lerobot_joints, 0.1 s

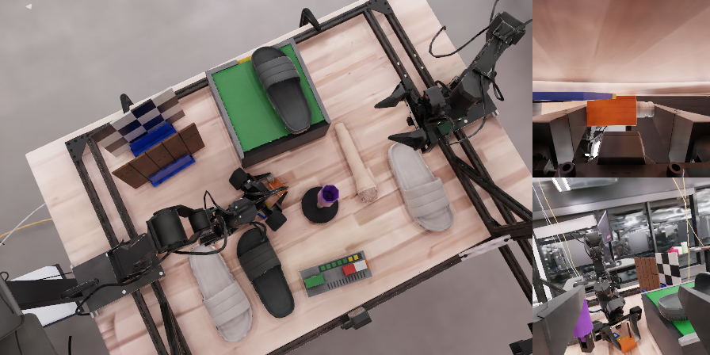R joints 26 0 1 15 38 3, 9 -233 260, 22 96 20, 96 -17 -21, 80. L joints -4 123 31 66 -17 -8, 23 34 18, 24 -88 -42, 97 26 0, 64. Camera -164 170 1386, 16 -9 -98, -45 -89 1
{"right_j1.pos": 25.9, "right_j2.pos": 0.2, "right_j3.pos": 0.7, "right_j4.pos": 14.7, "right_j5.pos": 37.7, "right_j6.pos": 3.1, "right_grip.pos": 100, "left_j1.pos": -3.8, "left_j2.pos": 122.8, "left_j3.pos": 30.6, "left_j4.pos": 66.1, "left_j5.pos": -17.0, "left_j6.pos": -8.4, "left_grip.pos": 80}

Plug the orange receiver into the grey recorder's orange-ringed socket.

{"right_j1.pos": 25.9, "right_j2.pos": 0.2, "right_j3.pos": 0.7, "right_j4.pos": 14.7, "right_j5.pos": 37.7, "right_j6.pos": 3.1, "right_grip.pos": 100, "left_j1.pos": -3.8, "left_j2.pos": 123.6, "left_j3.pos": 30.7, "left_j4.pos": 66.9, "left_j5.pos": -17.0, "left_j6.pos": -8.4, "left_grip.pos": 100}
